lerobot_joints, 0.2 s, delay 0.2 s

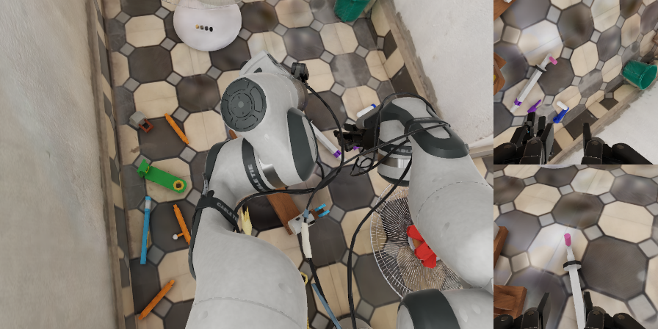R joints 37 19 -52 -132 92 145 -110, 598 -314 165, 58 27 -77, 37 -93 -4, 40. L joints -3 6 -24 -114 -38 153 -63, 626 -141 377, 38 -54 -75, 78 -23 57, 35. Camera 308 115 1003, 27 -14 -95, -21 -97 8
{"right_j1.pos": 37.4, "right_j2.pos": 18.7, "right_j3.pos": -52.4, "right_j4.pos": -131.8, "right_j5.pos": 91.7, "right_j6.pos": 144.8, "right_j7.pos": -110.5, "right_grip.pos": 45, "left_j1.pos": -3.2, "left_j2.pos": 6.5, "left_j3.pos": -24.2, "left_j4.pos": -114.0, "left_j5.pos": -38.0, "left_j6.pos": 152.7, "left_j7.pos": -63.1, "left_grip.pos": 40}

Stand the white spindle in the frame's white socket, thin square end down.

{"right_j1.pos": 26.1, "right_j2.pos": 32.6, "right_j3.pos": -45.0, "right_j4.pos": -127.3, "right_j5.pos": 108.5, "right_j6.pos": 130.6, "right_j7.pos": -130.9, "right_grip.pos": 45, "left_j1.pos": -6.1, "left_j2.pos": 20.5, "left_j3.pos": -24.3, "left_j4.pos": -107.0, "left_j5.pos": -42.1, "left_j6.pos": 160.7, "left_j7.pos": -74.5, "left_grip.pos": 40}
